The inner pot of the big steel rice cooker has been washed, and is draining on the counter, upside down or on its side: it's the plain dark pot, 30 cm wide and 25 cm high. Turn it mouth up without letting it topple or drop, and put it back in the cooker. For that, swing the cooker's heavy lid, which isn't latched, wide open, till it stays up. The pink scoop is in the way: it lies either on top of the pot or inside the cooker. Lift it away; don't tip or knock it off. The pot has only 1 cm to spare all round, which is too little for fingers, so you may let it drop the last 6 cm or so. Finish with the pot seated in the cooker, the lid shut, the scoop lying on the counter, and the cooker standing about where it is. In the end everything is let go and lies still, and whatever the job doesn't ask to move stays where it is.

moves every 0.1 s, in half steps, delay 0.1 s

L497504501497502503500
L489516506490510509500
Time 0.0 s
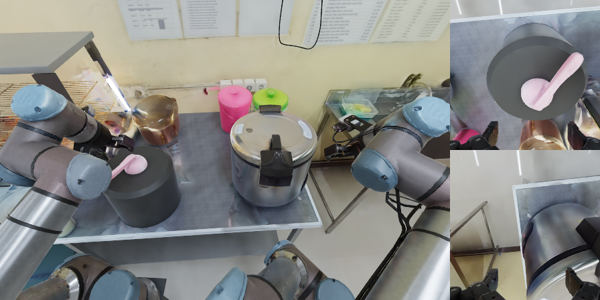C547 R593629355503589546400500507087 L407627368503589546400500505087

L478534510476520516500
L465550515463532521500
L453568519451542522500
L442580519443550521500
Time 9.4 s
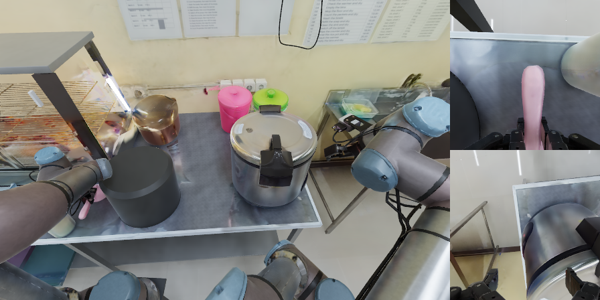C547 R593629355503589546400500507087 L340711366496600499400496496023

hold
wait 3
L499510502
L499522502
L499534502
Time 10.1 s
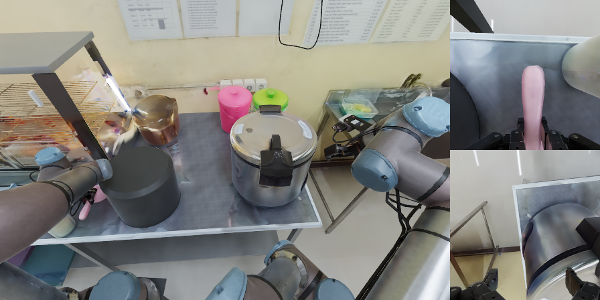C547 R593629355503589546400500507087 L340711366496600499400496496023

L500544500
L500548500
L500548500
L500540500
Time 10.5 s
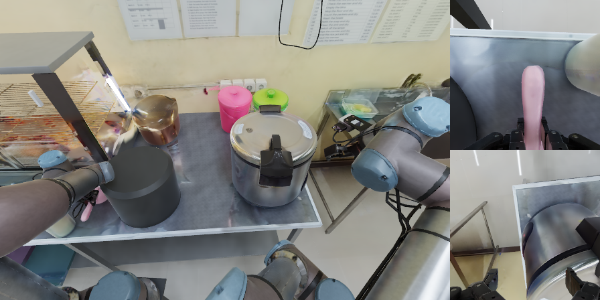C547 R593629355503589546400500507087 L340716366496600499400496496023

L500528500500500500537
L500518500500500500537
L500510500500500500537
L500504500500500500537
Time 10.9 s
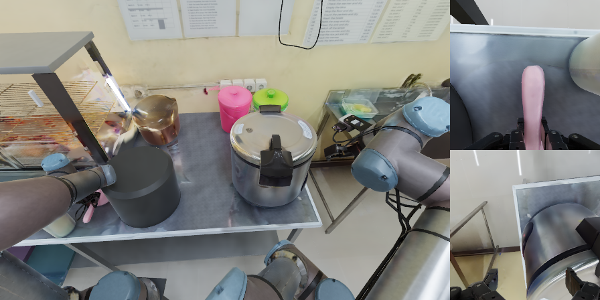C547 R593629355503589546400500507087 L340720366496600499400496496027

L500502500500500500528
L500500500500500500514
hold
hold
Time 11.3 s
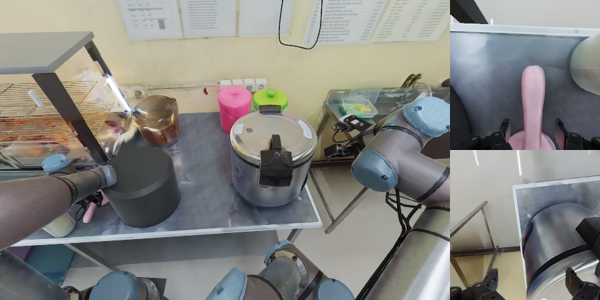C547 R593629355503589546400500507087 L340720366496600499400496496060

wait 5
L499486502500500500520
L499474502500500500520
L499462502500500500520
L499456502500500500520
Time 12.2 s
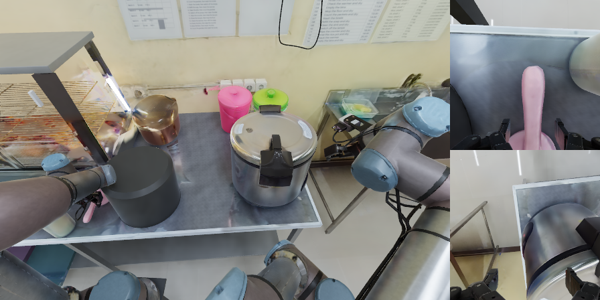C547 R593629355503589546400500507087 L340720366496600499400496496060

L500452500500500500506
L500450500
L500450500
L500456500
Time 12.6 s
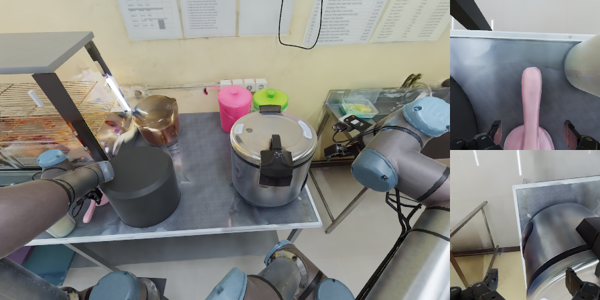C547 R593629355503589546400500507087 L340714366496600499400496496080

L499468502
L499480502
L499488502
L499494502
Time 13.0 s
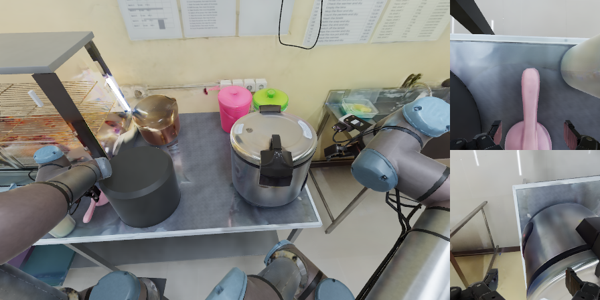C547 R593629355503589546400500507087 L340710366496600499400496496080

hold
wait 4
L500500500500498500500
L504502502499490497500
L509502504499480493500
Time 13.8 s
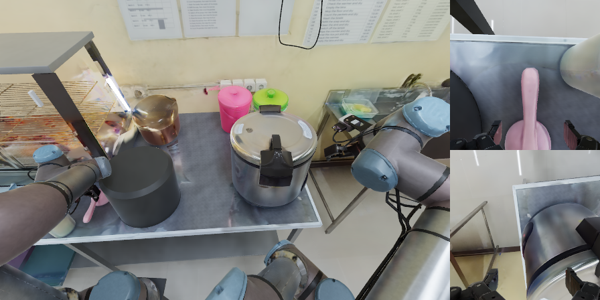C547 R593629355503589546400500507087 L340709366496600499400496496080

L515502506497468486500
L522504509495456481500
L526504511491442475500
L530502515489430471500
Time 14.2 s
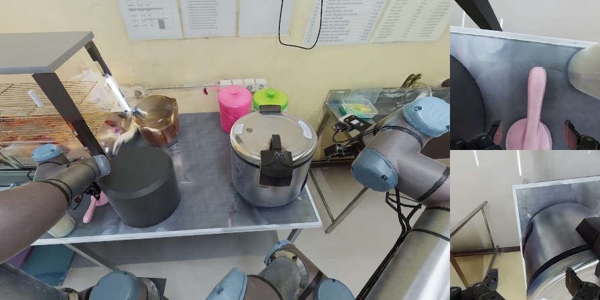C547 R593629355503589546400500507087 L341709367501600498401501485080

L536498518484420467500
L539494521481412463500
L540490524475406461500
L541486526472400460500
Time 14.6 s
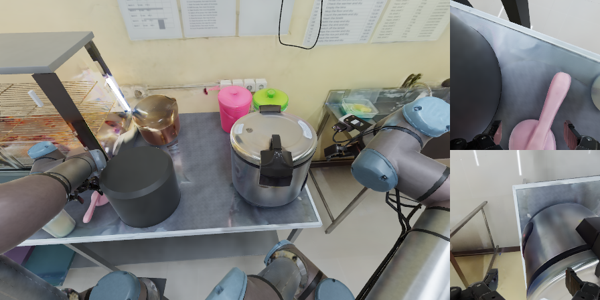C547 R593629355503589546400500507087 L346708369515599495412511454080

L540482528467398460500
L537476529463398460500
L534474532460400461500
L531470533458404462500
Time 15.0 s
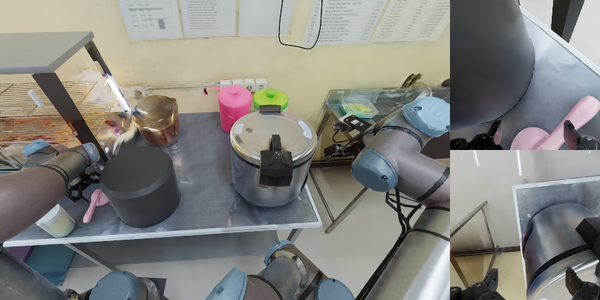C547 R593629355503589546400500507087 L350706373534594493441516421080

L527468533457408464500
L523468532458416467500
L518470529459426469500
L513474525464436473500
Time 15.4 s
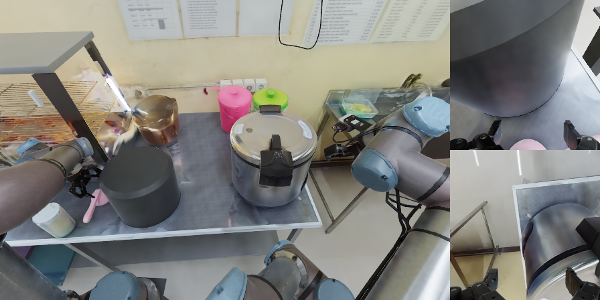C547 R593629355503589546400500507087 L354702377550586494477507403080

L510478522470450478500
L506484516477464483500
L504492511485476489500
L502496505492486494500
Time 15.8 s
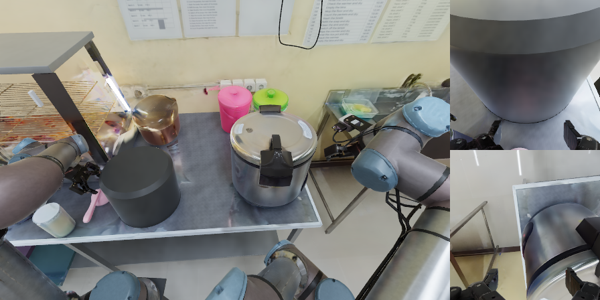C547 R593629355503589546400500507087 L355699380559581496499495400080

L501500503494492498500
hold
hold
hold
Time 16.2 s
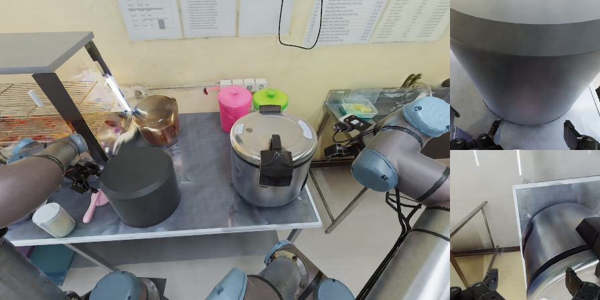C547 R593629355503589546400500507087 L356699380561579496504492400080

hold
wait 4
L512500498
L523502497
L535502495
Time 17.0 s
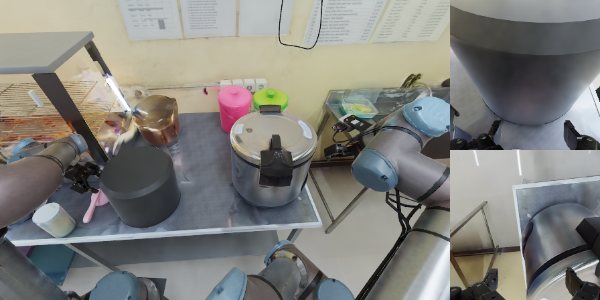C547 R593629355503589546400500507087 L356699380561579496504491400080

L545502497
L547502496501500498500
L540500498
L536500498
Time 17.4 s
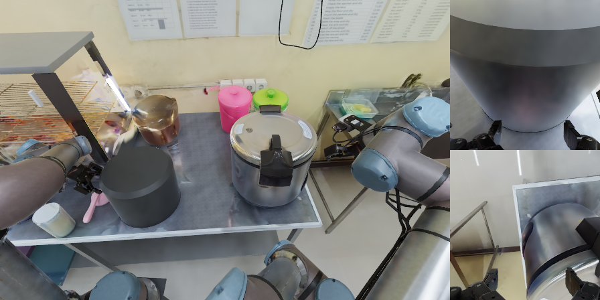C547 R593629355503589546400500507087 L360700380561579496504491400080

L530498500
L530498500
L528498501
L534498502
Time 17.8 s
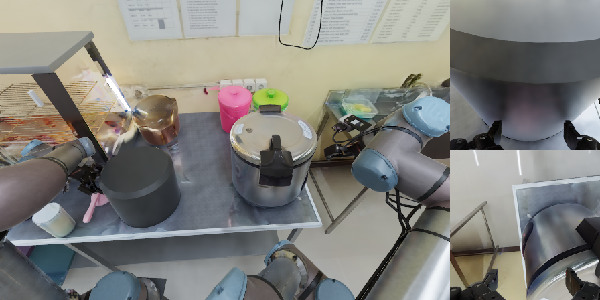C547 R593629355503589546400500507087 L364700380561579496504491400080

L540498502
L545498502
L549498502
L551498502
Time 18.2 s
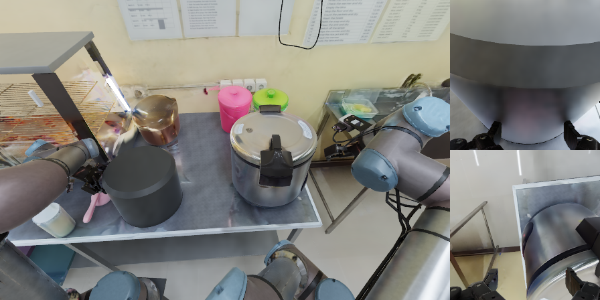C547 R593629355503589546400500507087 L368700380561579496504491400080

L547498503
L547498503
L547498503
L549498502
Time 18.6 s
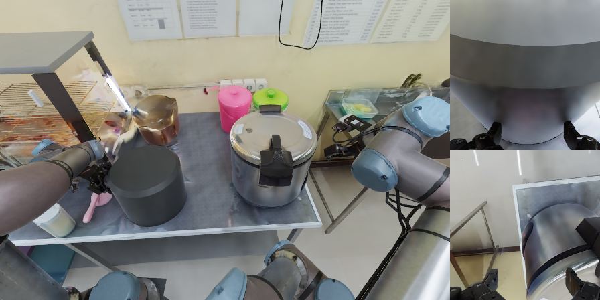C547 R593629355503589546400500507087 L374700380561579496504491400080

L551498502
L552498501
L548498501
L548498501
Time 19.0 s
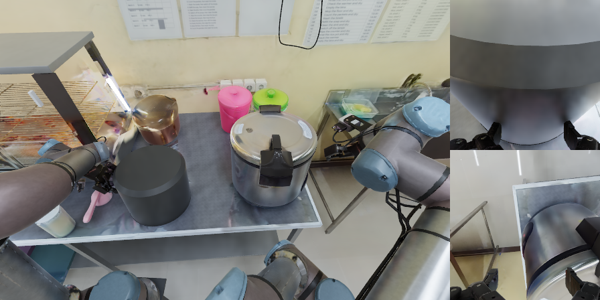C547 R593629355503589546400500507087 L379700380561579496504491400080

L548498501
L549498502
L551498502
L551498502
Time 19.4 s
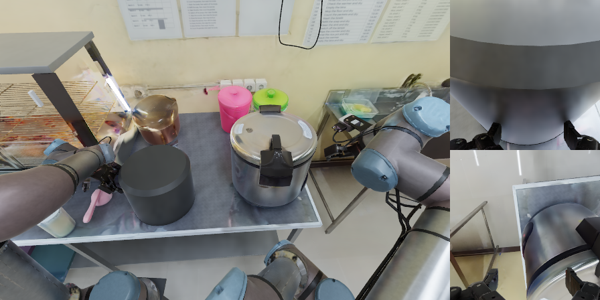C547 R593629355503589546400500507087 L385700380561579496504491400080

L547498503
L547498503
L548498501
L549498502
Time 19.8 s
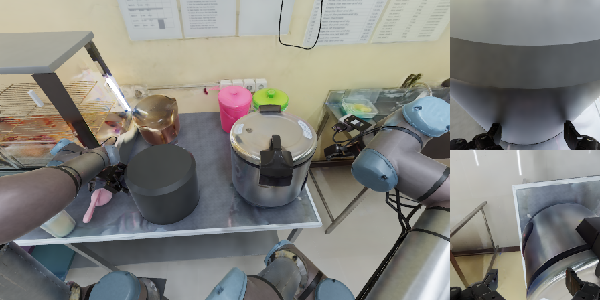C547 R593629355503589546400500507087 L390700381561579496504491400080

L549498502
L548498501
L543498501
L537498501
